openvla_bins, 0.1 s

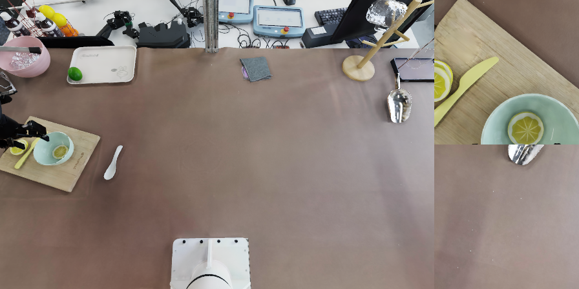R 817 32 567, 6 33 94, 96 -26 3, 88. L -646 -7 723, -1 35 94, 93 -35 14, 79. Camera 795, 0 -35 -94

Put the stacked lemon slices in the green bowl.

128 128 128 128 128 128 255 107 125 135 128 121 110 229
